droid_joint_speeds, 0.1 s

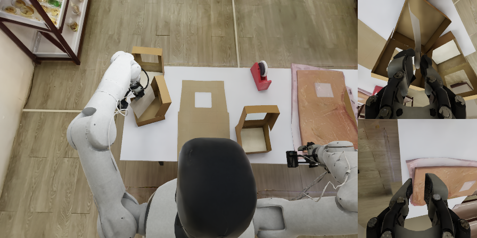R joints -88 67 42 -121 -59 -14 -23, 262 -502 220, 24 2 -97, 97 8 25, 19. L joints -41 -73 66 -62 131 29 65, 530 255 253, -2 -2 -100, 67 74 -3, 8. Camera 56 58 1252, 33 0 -94, 0 -100 0

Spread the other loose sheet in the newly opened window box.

[0.00, 0.00, 0.00, 0.00, 0.00, 0.00, 0.00, 0.84, 0.00, 0.00, 0.00, 0.00, 0.00, 0.00, 0.00, 0.96]
